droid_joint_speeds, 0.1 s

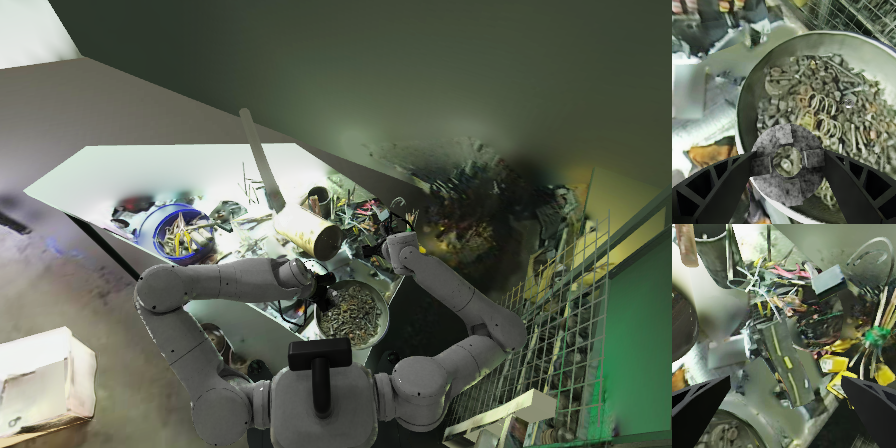R joints -32 -28 44 -120 145 50 -82, 463 -204 204, 56 9 -82, 16 -99 0, 89. L joints 149 58 -144 -120 -111 36 6, 342 -26 116, 15 -41 -90, -94 -33 0, 61. Camera -130 -19 1271, 54 -4 -84, -7 -100 0

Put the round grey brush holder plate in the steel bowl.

[0.00, 0.00, 0.00, 0.00, 0.00, 0.00, 0.00, 0.01, 0.31, 0.48, -0.08, 0.10, -0.33, -0.29, 0.51, 0.77]
